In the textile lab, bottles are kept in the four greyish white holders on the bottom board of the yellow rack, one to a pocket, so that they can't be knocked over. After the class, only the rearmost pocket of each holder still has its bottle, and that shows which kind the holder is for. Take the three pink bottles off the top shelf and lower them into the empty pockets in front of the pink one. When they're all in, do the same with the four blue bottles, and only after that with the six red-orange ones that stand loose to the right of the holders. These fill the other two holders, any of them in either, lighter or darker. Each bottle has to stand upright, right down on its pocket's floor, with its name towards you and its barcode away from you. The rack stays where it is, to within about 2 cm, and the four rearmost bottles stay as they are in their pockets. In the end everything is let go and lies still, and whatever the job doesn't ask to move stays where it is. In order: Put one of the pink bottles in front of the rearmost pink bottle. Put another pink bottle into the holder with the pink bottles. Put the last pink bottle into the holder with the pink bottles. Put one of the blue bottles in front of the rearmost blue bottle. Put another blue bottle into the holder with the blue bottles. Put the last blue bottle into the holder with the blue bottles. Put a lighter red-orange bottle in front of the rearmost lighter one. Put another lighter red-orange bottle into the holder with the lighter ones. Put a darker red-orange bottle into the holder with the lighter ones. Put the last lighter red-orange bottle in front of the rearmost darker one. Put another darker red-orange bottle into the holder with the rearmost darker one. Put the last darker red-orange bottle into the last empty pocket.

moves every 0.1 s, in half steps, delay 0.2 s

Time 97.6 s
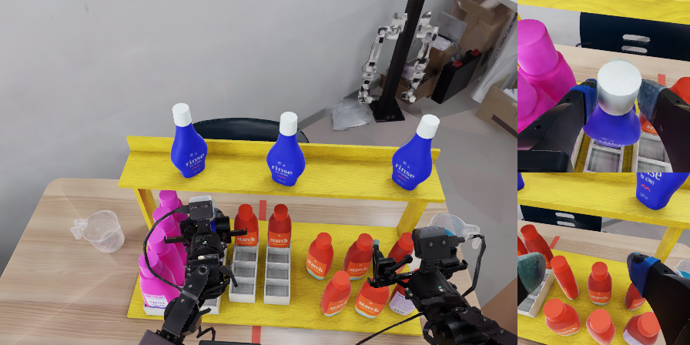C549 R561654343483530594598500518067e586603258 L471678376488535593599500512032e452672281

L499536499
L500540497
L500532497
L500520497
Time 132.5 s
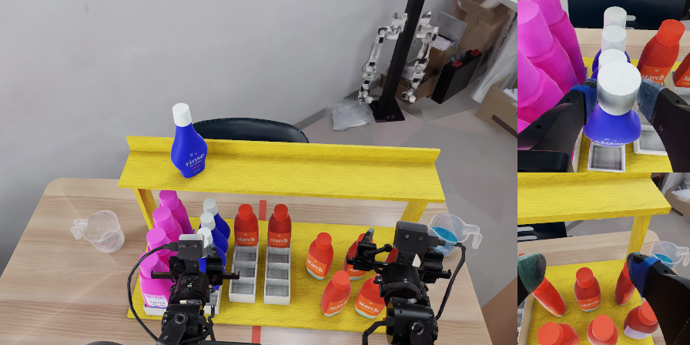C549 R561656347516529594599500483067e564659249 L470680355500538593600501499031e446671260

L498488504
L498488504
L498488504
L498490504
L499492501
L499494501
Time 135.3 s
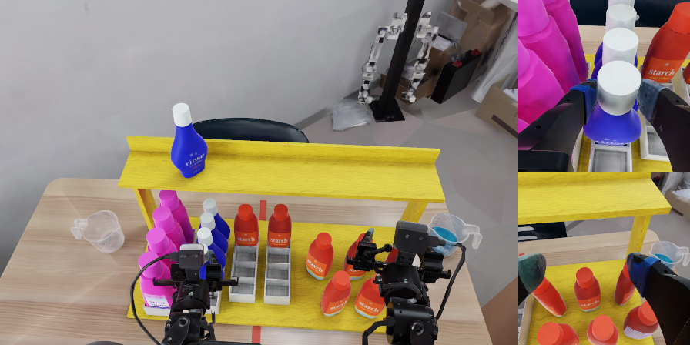C549 R561656347516529594599500483067e564659249 L469688356499534594600501500031e447670259

hold
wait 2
L500500500500500500528
L500500500500500500528
L500502500500500500524
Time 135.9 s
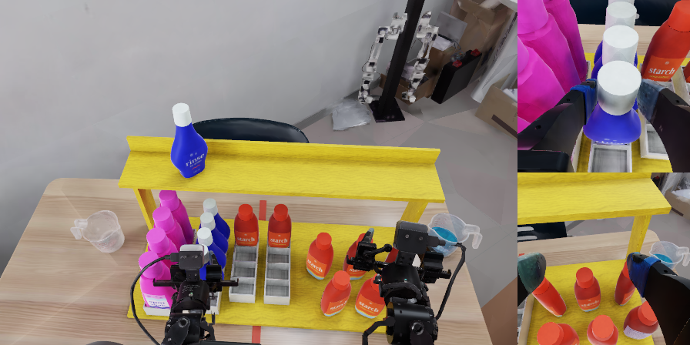C549 R561656347516529594599500483067e564659249 L469688356499535594600501500031e447670259

L500506500497500500506
L500504500
hold
hold
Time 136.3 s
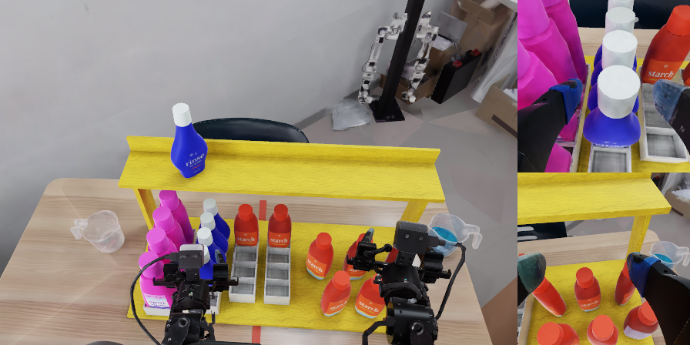C549 R561656347516529594599500483067e564659249 L469687356500533594600501500059e447670259

L501480504501496499500
L504456510503494500500
L505422526508490500500
L506404533510488499500
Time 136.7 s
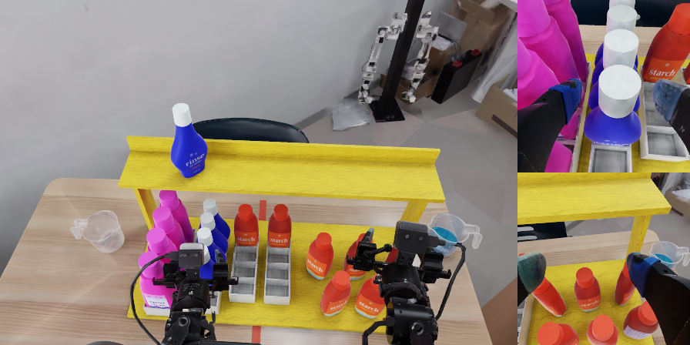C549 R561656347516529594599500483067e564659249 L469686357498535594600501502059e447671260

L504386540511484498500
L503380541511484498500
L503376544514484498500
L503374544516484499500
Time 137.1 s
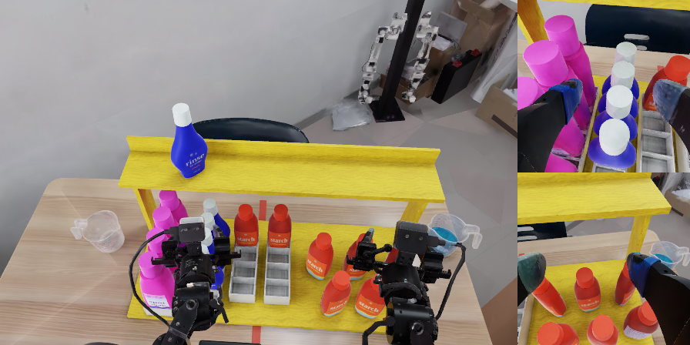C549 R561656347516529594599500483067e564659249 L468672361489532594599503510059e450672267

L505374544514484498500
L505372544514484498500
L505376544513486499500e527454611
L504378543513486499500e521444608
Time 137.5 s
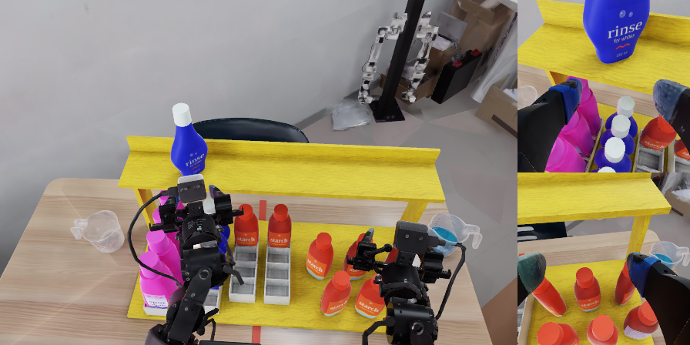C549 R561656347516529594599500483067e564659249 L468647370476525594597502524059e459670286

L501388537513486502500
L502402531510488502500
L505442517506494500500
L504472507
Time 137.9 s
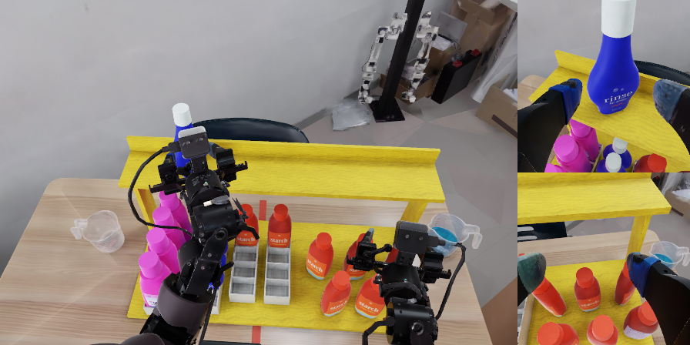C549 R561656347516529594599500483067e564659249 L468627377467520592594502534059e464662304

L501496501
hold
hold
hold
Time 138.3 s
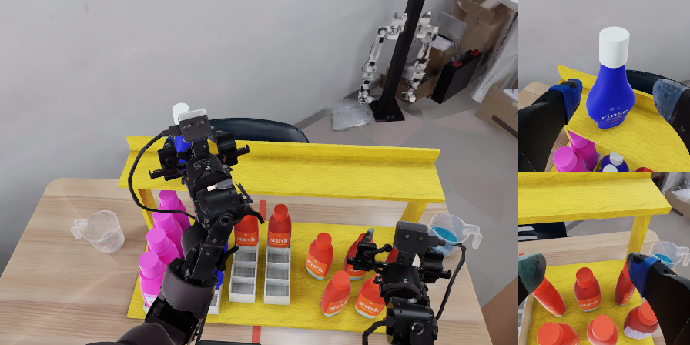C549 R561656347516529594599500483067e564659249 L468622379465518592594501535059e466657308

L493502522
L487502542
L483498540
L482496533e474486519
L485496531e472486517
L483494526
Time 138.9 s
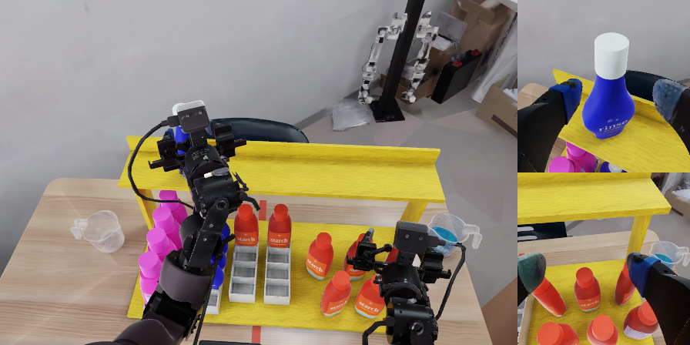C549 R561656347516529594599500483067e564659249 L467623385466519592594500535059e465656310

L488494519
L491496517
L491496517
L491496517
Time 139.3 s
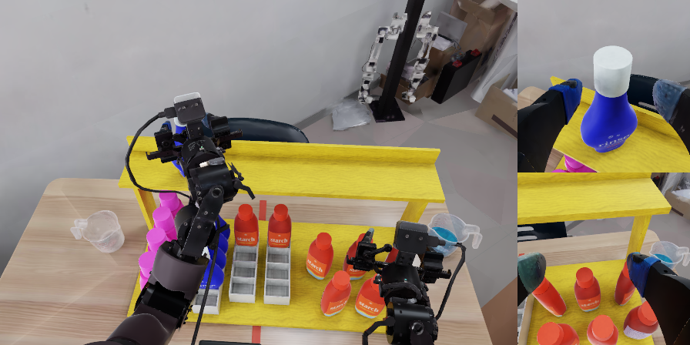C549 R561656347516529594599500483067e564659249 L465623390466519592594501535059e462654312

L491496514
L492496512e484492506
L494496508e486494505
L494496503
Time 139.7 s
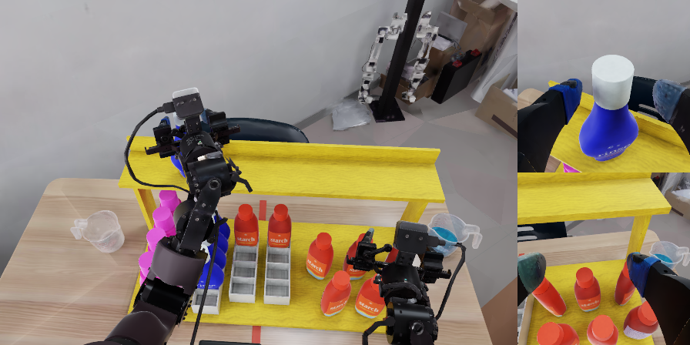C549 R561656347516529594599500483067e564659249 L464623393466519592594501535059e462653313

L497496500
hold
hold
hold
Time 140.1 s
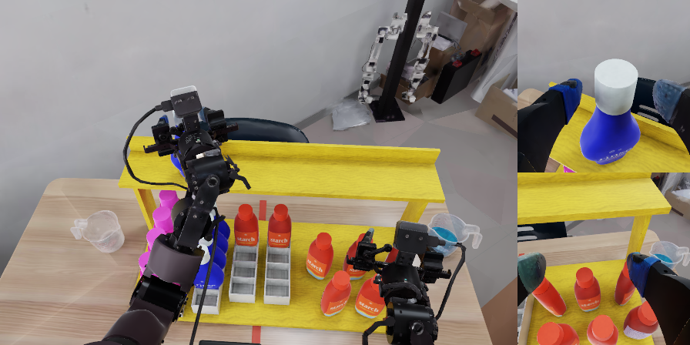C549 R561656347516529594599500483067e564659249 L463623394465519592593501535059e460652314

L500498500501500501460
L500498500501500501460
L500500500500500500460
L500502500500500500468
L500500500500500500468
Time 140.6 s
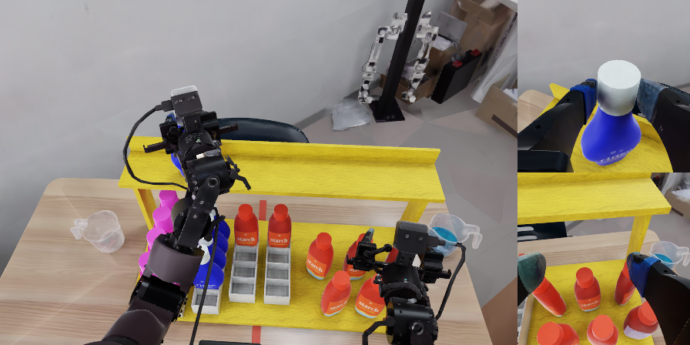C549 R561656347516529594599500483067e564659249 L463622394465518592593501535032e460652314

L500500500500500500469
L500492500
L500480500
L500474489501508499490
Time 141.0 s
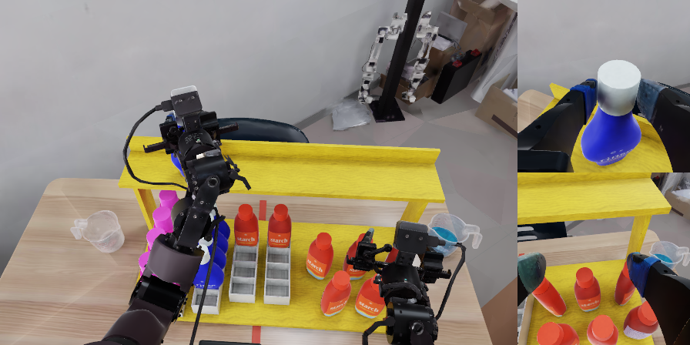C549 R561656347516529594599500483067e564659249 L463622394465518592593501536032e460652314

L501470477503514500490
L493464460507522502490
L491468449506528500490
L488476437506532500490
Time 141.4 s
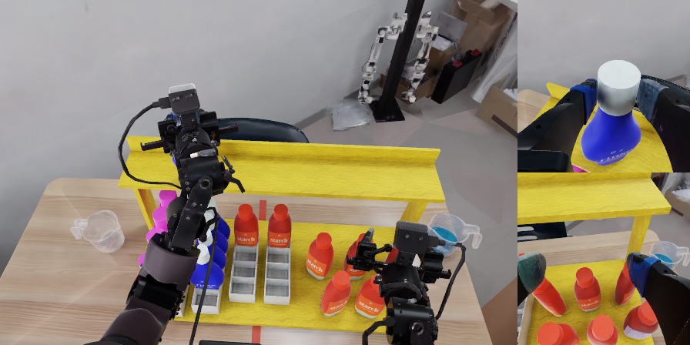C549 R561656347516529594599500483067e564659249 L465620391473521594596501527032e458652314

L487484433506534500490e437520473
L486496434506536500490e435524465
L481504436504536502490
L481514438503534500490
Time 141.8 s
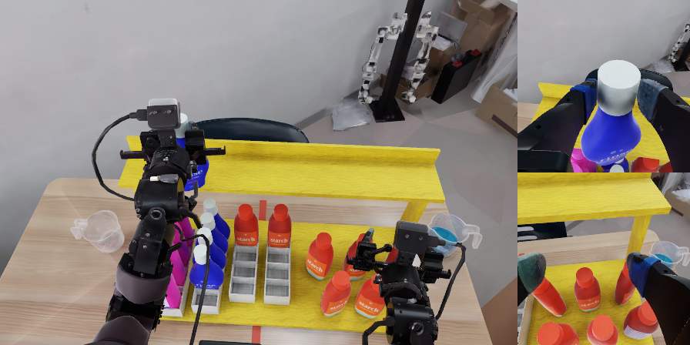C549 R561656347516529594599500483067e564659249 L465617379499520598600500501032e449656310

L483520440503534500490
L484526441503534500490e442524428
L482528443503534500490e439520420
L485538443503534503490
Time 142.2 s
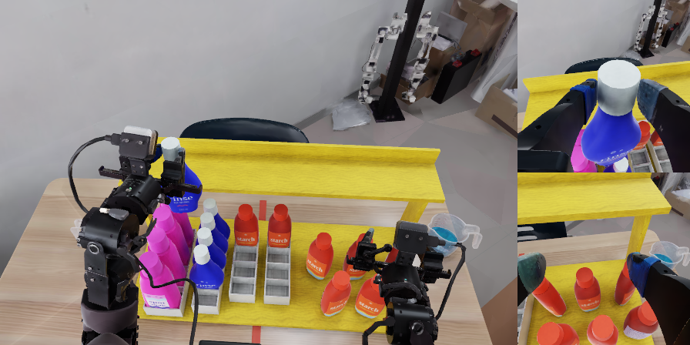C549 R561656347516529594599500483067e564659249 L463620366526520595596500474032e440661300

L487544444501532501490
L496552446499528499490
L499554449499522499490
L505558455497516497490e509516413
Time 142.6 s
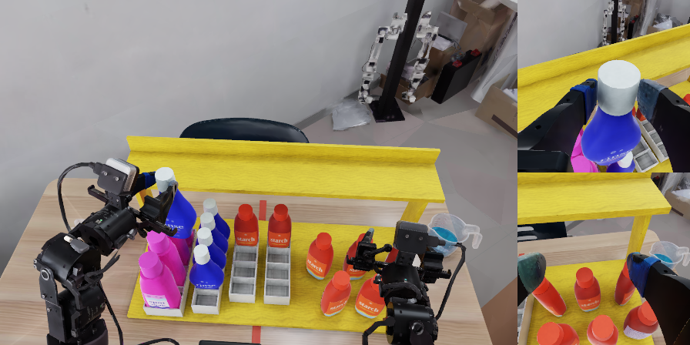C549 R561656347516529594599500483067e564659249 L461628355549519585587502450032e433665285

L510560461499512496490e518512413
L514566465499506496490
L514568468
L514566474497498494490
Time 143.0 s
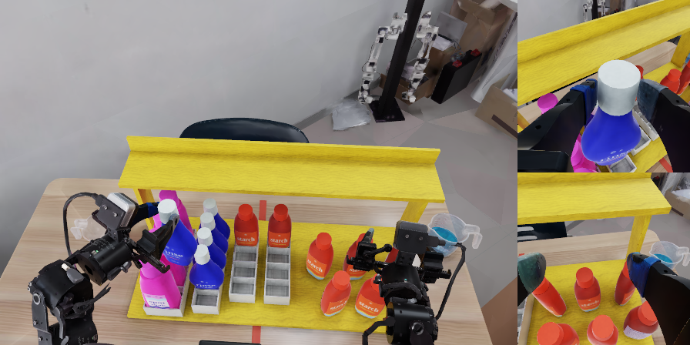C549 R561656347516529594599500483067e564659249 L462638348558520579580503441032e434668271

L514564479499496493490e535494426
L516566485499492493490e534488431
L518574484499492496490
L516572491497488494490
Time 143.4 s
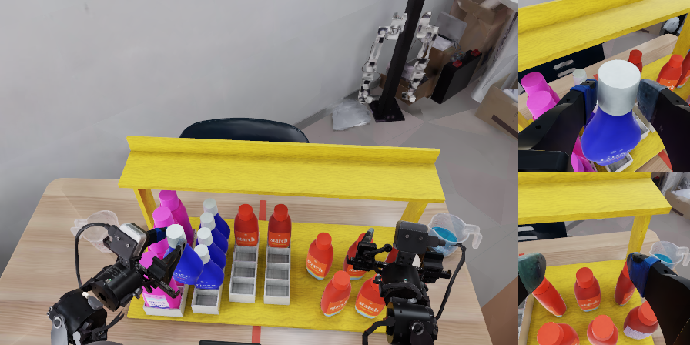C549 R561656347516529594599500483067e564659249 L464652343556520581582503442032e444669256

L514562498500486492490e540490463
L513534499502492493490e505488473
L511530500502492496490
L510528507503490497490
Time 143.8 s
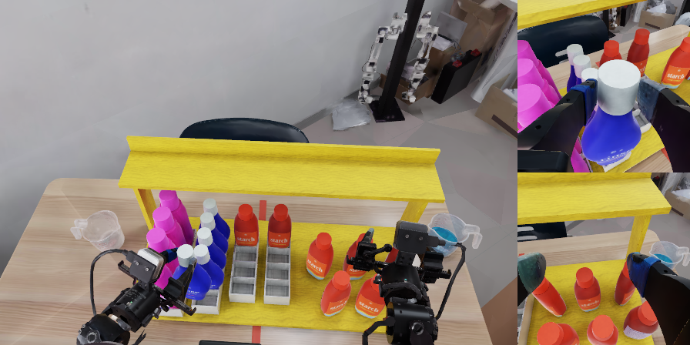C549 R561656347516529594599500483067e564659249 L466667342550521584586502449032e452667248

L510530507500488494490e493494490
L510520507503492494490e478492491
L510508499
L506506503501498499490
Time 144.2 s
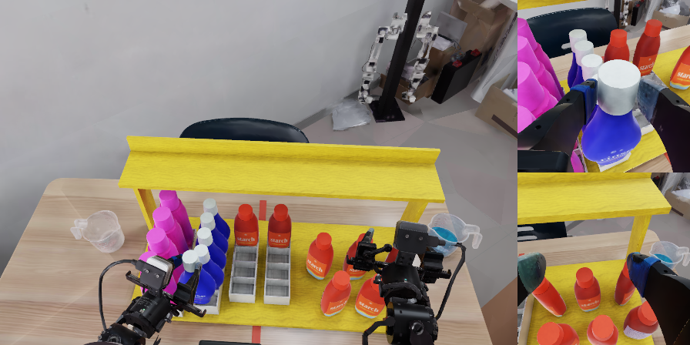C549 R561656347516529594599500483067e564659249 L467673343543521588590501456032e453666246

L502502509503494497490e476496500
L505504509503494497490e469496502
L508504506504498499490
L505506506
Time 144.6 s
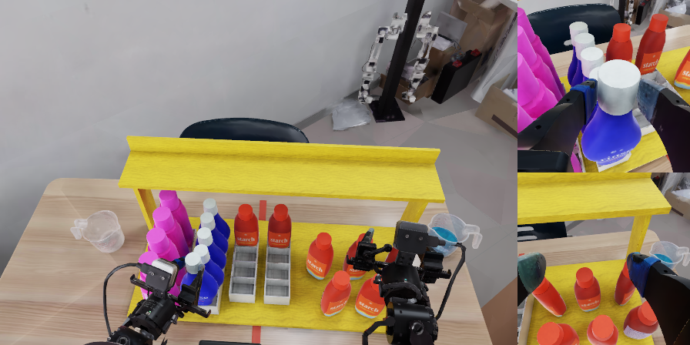C549 R561656347516529594599500483067e564659249 L468676344540521589591500459032e449666245

L502504509504496499490
L502496509504496499490
L503490506504498496490e489498502
L503488503e486498502
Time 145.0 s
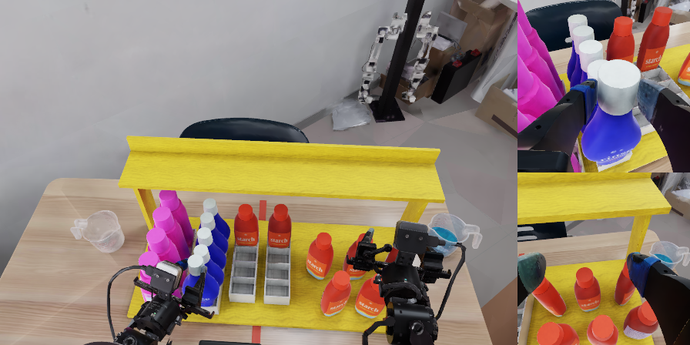C549 R561656347516529594599500483067e564659249 L469679345539522590592501460032e447665246

L503488503
L501490501
L501490501
L501492501
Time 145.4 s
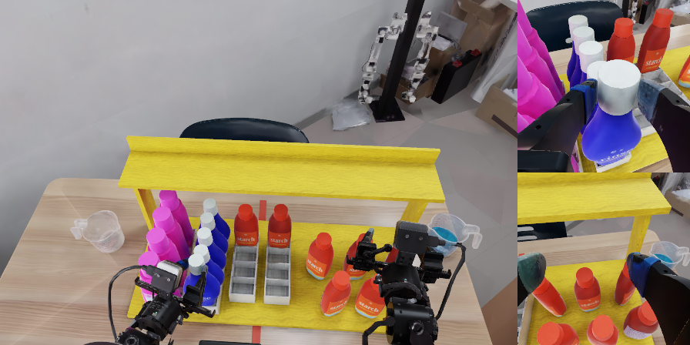C549 R561656347516529594599500483067e564659249 L469679345538521590592501461032e446665246

L501494501
L501496501
L501496501
hold
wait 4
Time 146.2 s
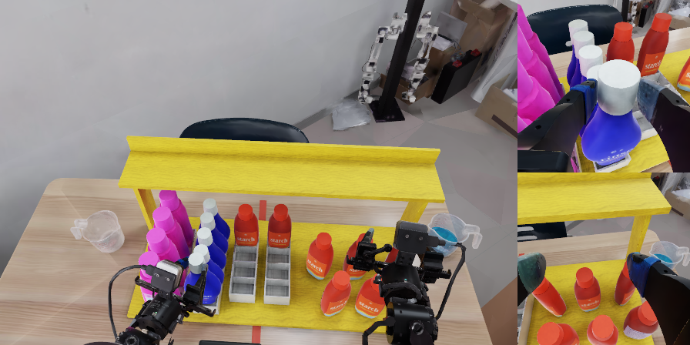C549 R561656347516529594599500483067e564659249 L469678345538520590592500461032e446665246

L499504499
L500508497503498500490
L500524497
L500538497
L500538497e487500504
L500526500e486498505
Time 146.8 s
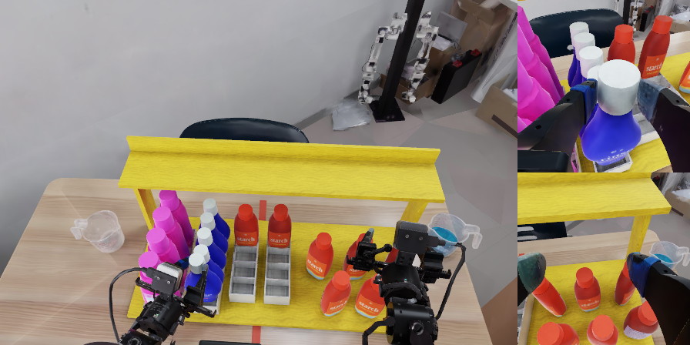C549 R561656347516529594599500483067e564659249 L469680345538517591592501462032e446665246

L501520499
L497520500
L499518501
L499520501
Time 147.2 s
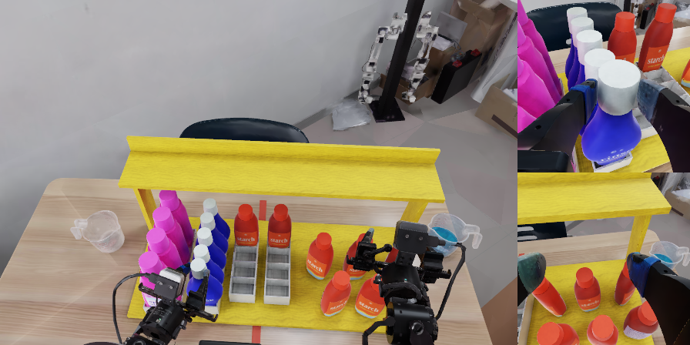C549 R561656347516529594599500483067e564659249 L469684345537518591593500462032e445665247

L500518500
L500514500
L500508500
L500504500
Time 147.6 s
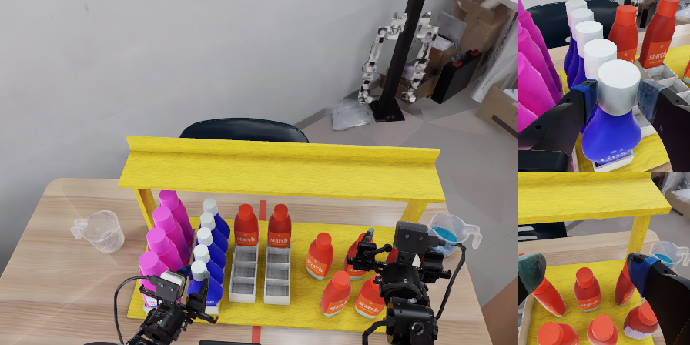C549 R561656347516529594599500483067e564659249 L469687346537518591592500462032e445666247

L499504499
L499504499
L499504499
hold
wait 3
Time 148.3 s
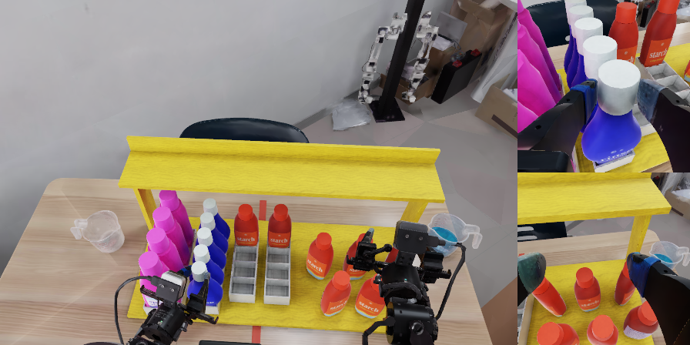C549 R561656347516529594599500483067e564659248 L469688346537518591592501462032e445666247

R502518490499498501493 L500502500500500500516
R504538480496496501493 L500502500500500500516
R507558469489496502500 L492496480497502500514
R507562463487496504500 L485494460
R506562462489496502500 L472492444
R506562462487496501500 L469494436
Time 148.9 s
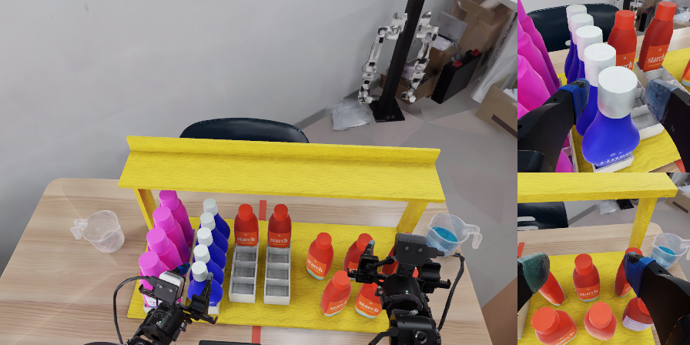C549 R561663343512532594599500487061e562657243 L469685344538516591592500462046e444665246

R504562461486496502500 L458490443494494503500
R504560461489498502500 L451486453493490504500
R504562461489498502500 L446478471493484504500
R504562461486496502500 L443474485490480504500
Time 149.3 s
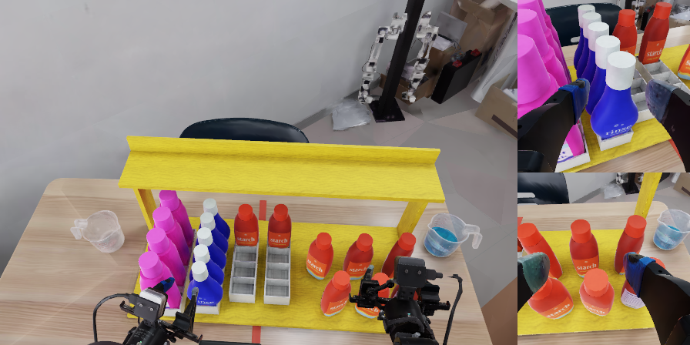C549 R562674336509539592600500491061e560654236 L462681335536517592593500464046e441658237

R504560461487496501500 L443472501490478504500
R503558462487496501500 L444468511491476502500
R501538475492498500500 L447468522493476501500
R499518490 L448468526493476501500
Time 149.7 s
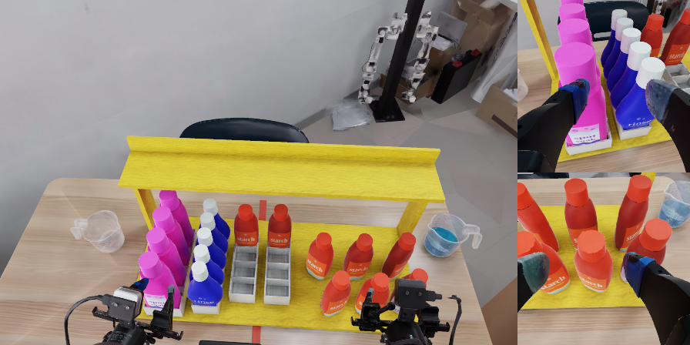C549 R563683331506545589600500493061e559651232 L452675333525520595597501475046e441653232

R497504497 L451466532493478501500
L453462538496478501500
L454462542497480503500
L457462545499482501500
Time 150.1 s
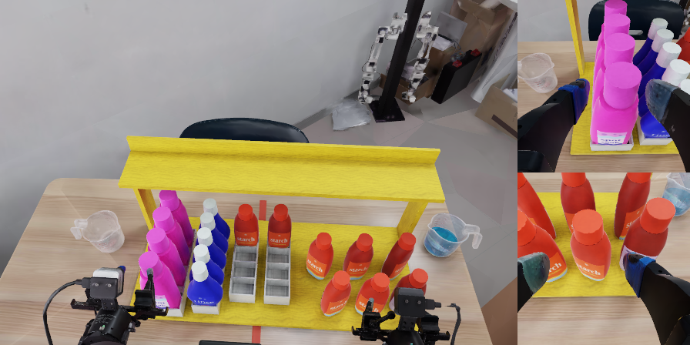C549 R563688328505548587600500494061e558650231 L442670337508526596600500492046e441656234

L476474530500490500500
L483476529500492500500
L480482529496490501500
L479476533499490501500
